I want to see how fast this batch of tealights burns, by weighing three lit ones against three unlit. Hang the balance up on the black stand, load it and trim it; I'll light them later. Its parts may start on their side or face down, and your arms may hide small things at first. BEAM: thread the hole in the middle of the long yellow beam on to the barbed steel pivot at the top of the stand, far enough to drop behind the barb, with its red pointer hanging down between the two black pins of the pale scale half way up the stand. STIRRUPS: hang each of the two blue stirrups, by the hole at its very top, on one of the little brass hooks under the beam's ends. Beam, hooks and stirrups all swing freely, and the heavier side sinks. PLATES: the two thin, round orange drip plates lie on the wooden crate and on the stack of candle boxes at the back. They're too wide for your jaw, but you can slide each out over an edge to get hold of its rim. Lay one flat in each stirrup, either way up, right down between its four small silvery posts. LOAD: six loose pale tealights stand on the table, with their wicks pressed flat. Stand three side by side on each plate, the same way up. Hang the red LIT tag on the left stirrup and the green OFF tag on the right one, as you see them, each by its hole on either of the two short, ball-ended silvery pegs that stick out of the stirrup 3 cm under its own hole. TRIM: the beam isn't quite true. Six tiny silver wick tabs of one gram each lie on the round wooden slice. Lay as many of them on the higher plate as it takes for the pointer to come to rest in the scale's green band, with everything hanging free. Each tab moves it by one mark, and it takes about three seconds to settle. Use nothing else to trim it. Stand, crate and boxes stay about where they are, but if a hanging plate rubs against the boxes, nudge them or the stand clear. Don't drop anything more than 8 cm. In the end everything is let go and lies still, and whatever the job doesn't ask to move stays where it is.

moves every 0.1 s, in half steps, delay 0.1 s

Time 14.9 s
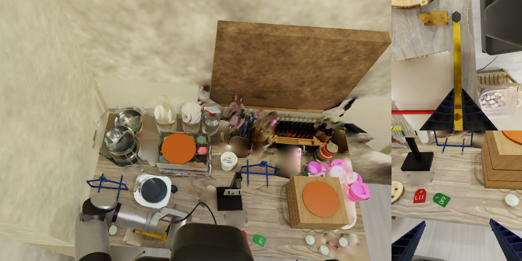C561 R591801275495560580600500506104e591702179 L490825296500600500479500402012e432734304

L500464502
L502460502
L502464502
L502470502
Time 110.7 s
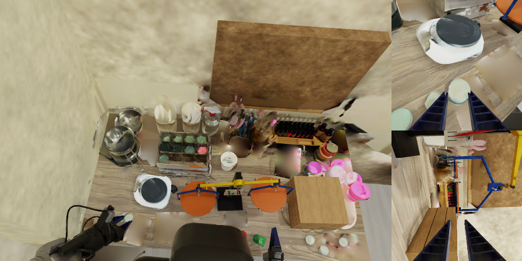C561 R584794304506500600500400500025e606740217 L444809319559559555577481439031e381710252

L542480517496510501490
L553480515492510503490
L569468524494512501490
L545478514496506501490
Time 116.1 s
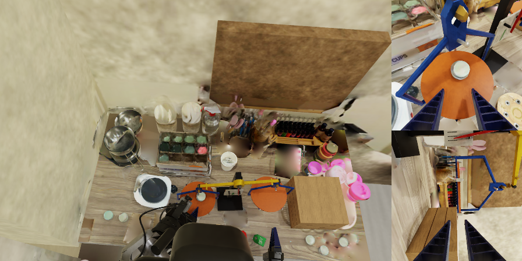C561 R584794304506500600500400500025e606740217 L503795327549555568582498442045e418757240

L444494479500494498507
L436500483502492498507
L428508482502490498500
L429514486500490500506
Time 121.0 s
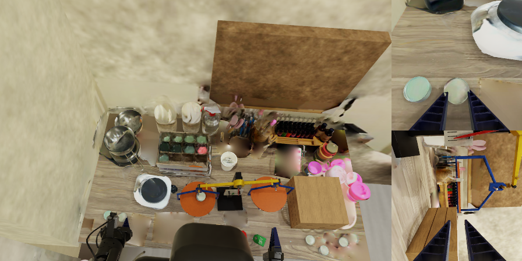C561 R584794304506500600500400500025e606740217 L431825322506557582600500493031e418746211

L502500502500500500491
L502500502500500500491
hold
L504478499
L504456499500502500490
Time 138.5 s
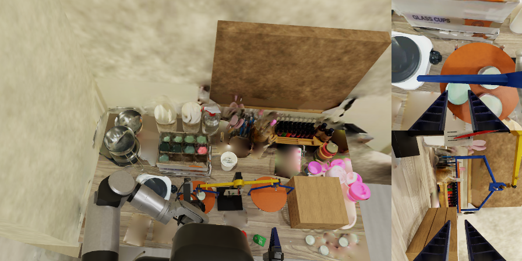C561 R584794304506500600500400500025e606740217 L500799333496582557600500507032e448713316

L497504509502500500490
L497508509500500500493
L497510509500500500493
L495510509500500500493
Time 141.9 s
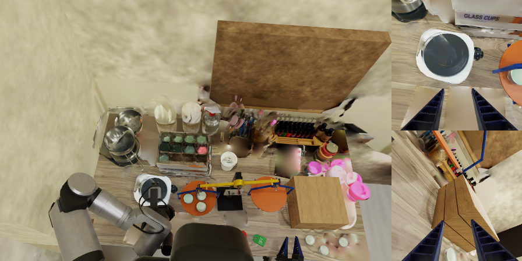C561 R606803296526507596556418491048e607737214 L470796326495582557600501507045e420708310

R544516482502512532510
R542518485500512533507
R542518485500512533508
R542516485502512532505 Le493512493
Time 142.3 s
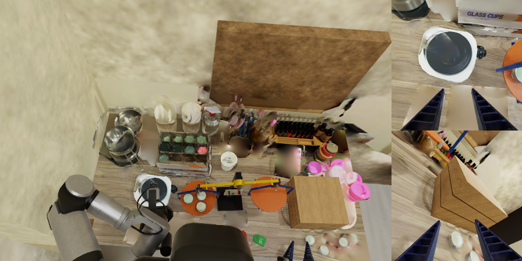C561 R615807293533514594573434484059e609734214 L471796326496582557600500507045e419709309

R542516483502512532500 Le493512493
R542516485502512534500
R542518485502512534500
R542518485502514532500
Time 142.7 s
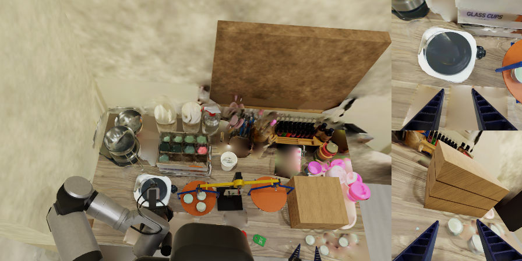C561 R624810289537521591586455476062e612730214 L471796326496582557600500507045e418710309

R542518483502514532500
R544516482502512532500
R544516484499512531500
R538514485501510526500
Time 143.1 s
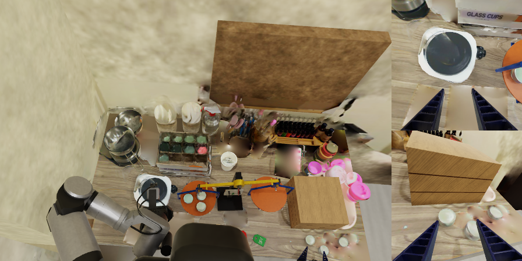C561 R632814286539529587591477467062e615726214 L471796326496582557600500507045e418710309

R525510492501506520500
R521510490499506516500
R521508492500506514500
R517508493500504512500
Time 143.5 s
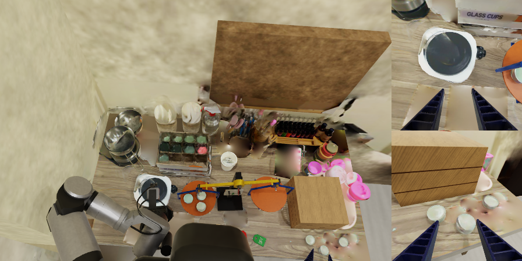C561 R637816284539534585592490462062e617723215 L471796326496582557600500507045e418710309

R513506494500504510500
R511504496499504508500
R508504497
R508504499501502504500
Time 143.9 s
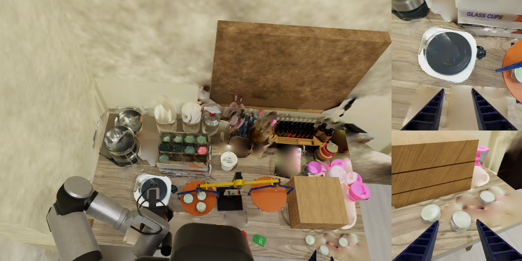C561 R639817283539536585591495460062e618722216 L471796326496582557600500507045e418710309

R510504496501502508500
R510504496501502508500
R508502499
R504502499
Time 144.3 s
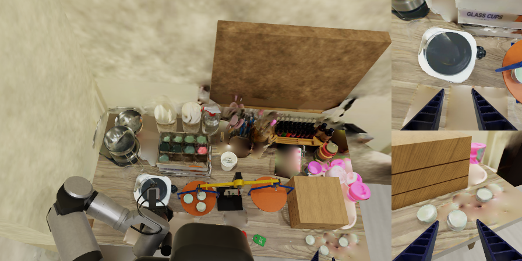C561 R641817282539537584591499458062e618721216 L471796326496582557600500507045e418710309

hold
hold
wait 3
R502510510
R503520518
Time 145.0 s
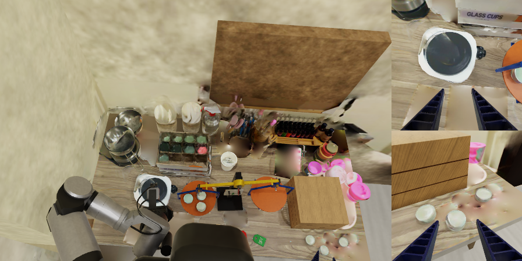C561 R642818283539537584591499458062e618722216 L471796326496582557600500507045e418710309

R502514514
R504512511
R504514511
R502514512
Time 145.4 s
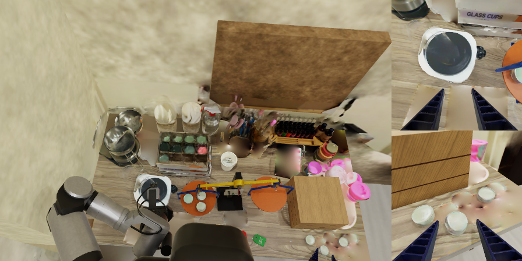C561 R642821286539537584591499458062e617725217 L471796326496582557600500507045e418710309

R501512508
R501508504
R500510502
R500512502
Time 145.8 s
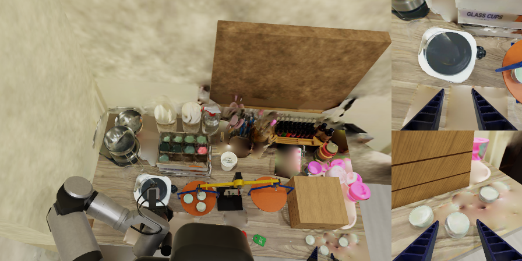C561 R643823287539537584591499458062e616727218 L471796326496582557600500507045e418710309

R498512502
R500510502
R500506502500500502460
R498502500500500502460
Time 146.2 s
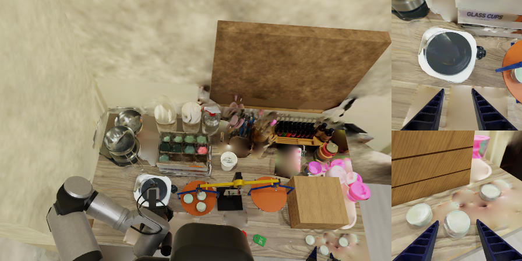C561 R643825287539537584591500458049e615729219 L471796326496582557600500507045e418710309

R498500500500500500472
R498500498500500500490
R500500498500500500490
R500500500500500500490
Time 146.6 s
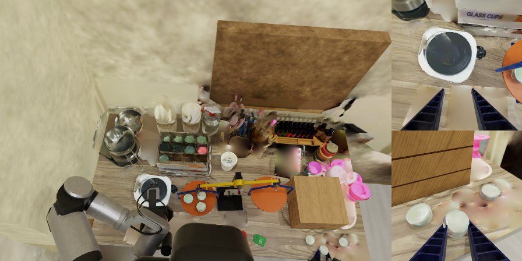C561 R643825287539537584591500458031e616727219 L471796326496582557600500507045e418710309

R498480500
R496458501
R473436511499490496490
R451424521499482494490
R436422531499480496490
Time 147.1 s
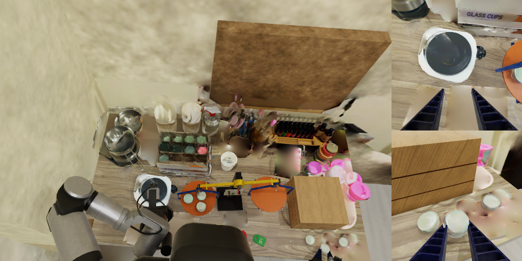C561 R639813289534537586594496465031e620718219 L471796326496582557600500507045e418710309

R429424537497478496490
R426424539495478497490
R428424539494480499490
R424428542492482499490
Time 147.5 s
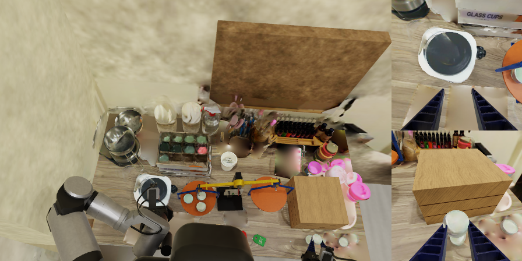C561 R625798297521539589598492480031e625704223 L471796326496582557600500507045e418710309

R422432544491482497490
R429450549496484501490
R441468549499488504490
R448472550498490502490
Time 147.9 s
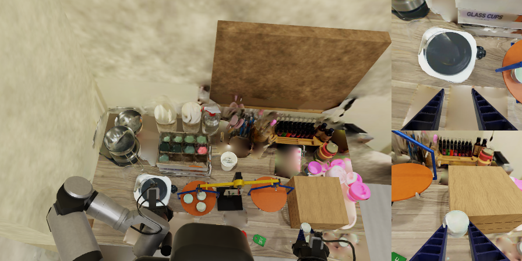C561 R612788306512543589599490491031e627694229 L471796326496582557600500507045e418710309

R448476552498490502490
R444480554499488504490
R446482554498488502490
R449490556497488505490
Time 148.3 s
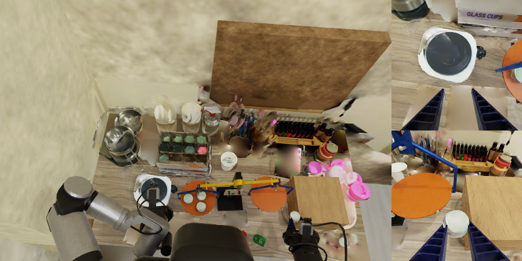C561 R602784316505546589600491499031e627694233 L471796326496582557600500507045e418710309

R447498556495486509490
R449502556497484507490
R453504559499484506490
R456508560499486508490
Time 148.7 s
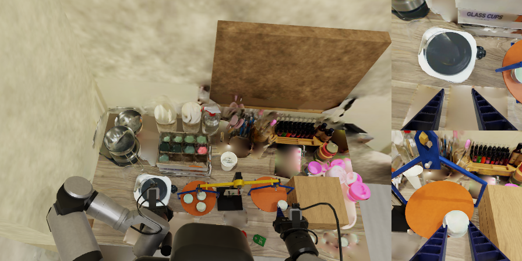C561 R591786327492549587599497511031e628698235 L471796326496582557600500507045e418710309

R468506548499490506490
R479506544505494505490
R485510541509498503490
R491510530506500501490
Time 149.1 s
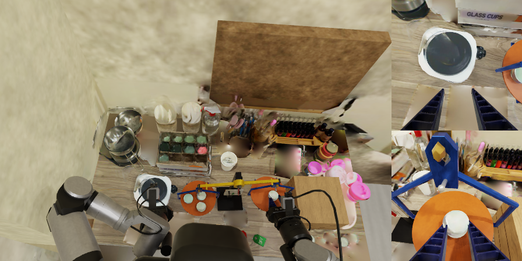C561 R586787337486546588599500516031e627706237 L471796326496582557600500507045e418710309

R494508525507500503490
R498508525509500503490
R498506523508500501490
R499506518506500501490
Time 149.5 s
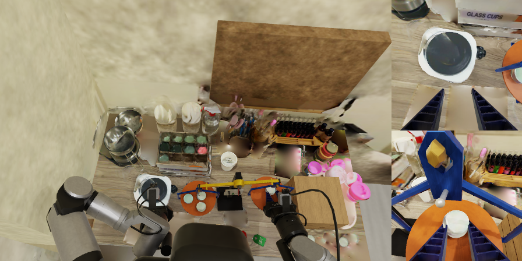C561 R585789342485541590599500516031e625713237 L471796326496582557600500507045e418710309

R498504514
R500502510
R499504508504500499490
R497508507
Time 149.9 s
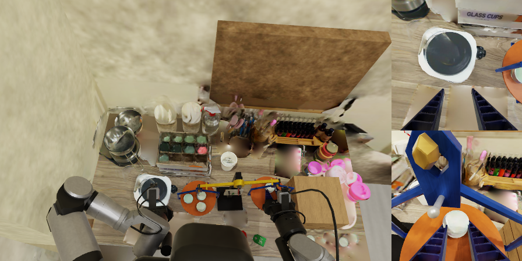C561 R584789344485539591599499517031e624717237 L471796326496582557600500507045e418710309

R499512504
R499510506502500502490
R499506504502500502516
R502502500500502500516
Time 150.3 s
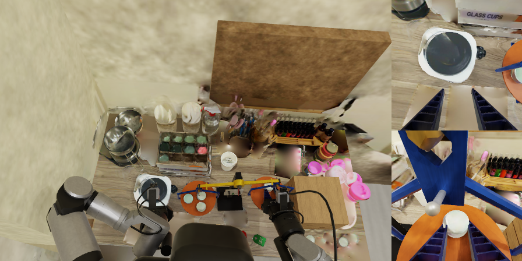C561 R584791345485537591599500517034e623720237 L471796326496582557600500507045e418710309

R502500500500500500512
hold
hold
hold
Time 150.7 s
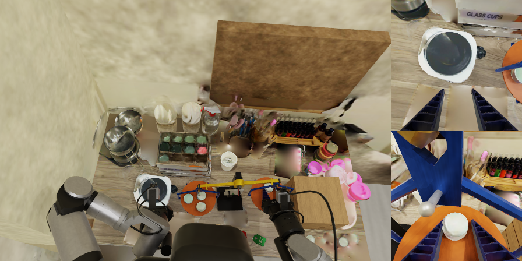C561 R584791345484537591599500517046e624719237 L471796326496582557600500507045e418710309

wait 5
R502492479494500499500
R505484461486500498500
R507476446483500497500
R508474440483500495500
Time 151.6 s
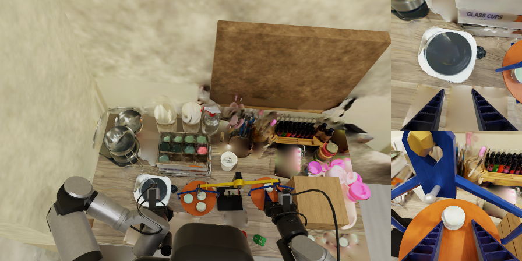C561 R586788338486545588599500516046e626710236 L471796326496582557600500507045e418710309

R524480439487504496500
R535484443493508497500
R537492445495508497500
R535498445497508496507
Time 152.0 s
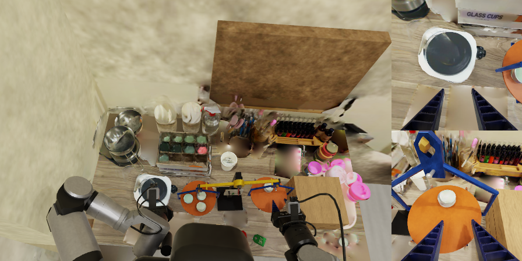C561 R593785327491551586599499511046e628697234 L471796326496582557600500507045e418710309

R536506441497510496507
R538512437497512496500
R523508459498508498500
R526510461498506498507
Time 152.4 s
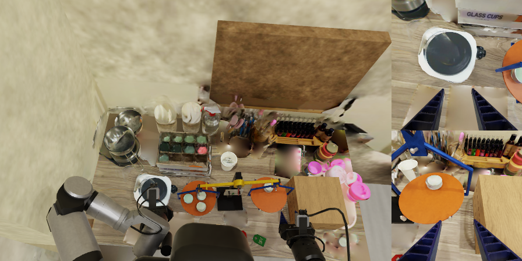C561 R600787316498552585600497504053e627691232 L471796326496582557600500507045e418710309

R536510453500506498507
R547518441498506498500
R530514462
R531526470496506499500
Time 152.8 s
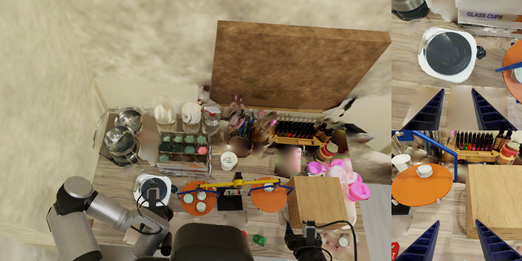C561 R606789307501553585600497501059e627689230 L471796326496582557600500507045e418710309

R539536469496510501500
R548548459496512501500
R528528475498506500500
R527534481496508501500
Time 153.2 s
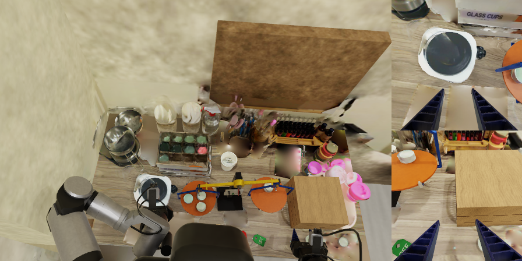C561 R613796301506554584600497495059e626693226 L471796326496582557600500507045e418710309

R533546482496512503500
R543556478496514503500
R526534487498508500500
R525530490500508500500
